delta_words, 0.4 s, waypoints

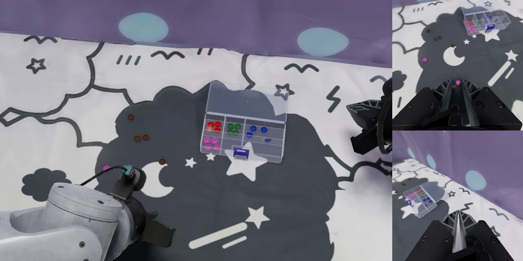R 239 769 472, -45 62 65, 82 0 57, 0. L -82 816 313, 17 88 44, 93 0 -37, 18. Camera 842, 0 87 49, 100 0 0

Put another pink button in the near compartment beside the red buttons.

R right 0 L down 16 near 8 tipaway 0 open 1
